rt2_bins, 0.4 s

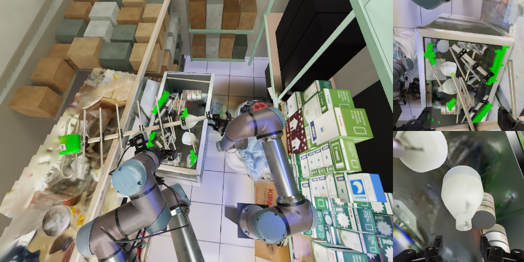R 632 -13 83, 38 81 -44, 55 18 81, 54. L 259 186 556, 50 2 -87, -1 100 2, 88. Camera 72 1 1226, 38 6 -92, 7 -100 -4

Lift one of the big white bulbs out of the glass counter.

0 132 139 125 128 122 126 94 128 128 128 128 128 128 0
